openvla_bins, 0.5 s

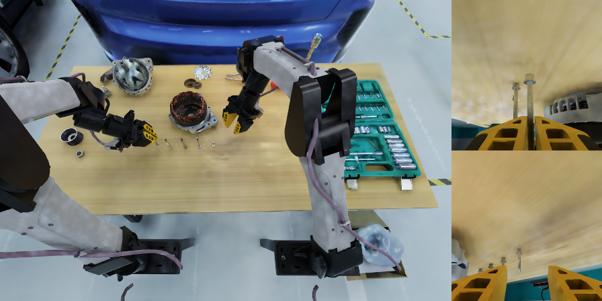R 22 -76 589, -39 70 59, 66 67 -35, 30. L -231 -39 569, 63 24 74, -13 -90 41, 4. Camera 557, 0 -41 -91

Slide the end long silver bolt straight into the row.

128 128 128 129 128 128 84 130 134 133 127 128 128 0
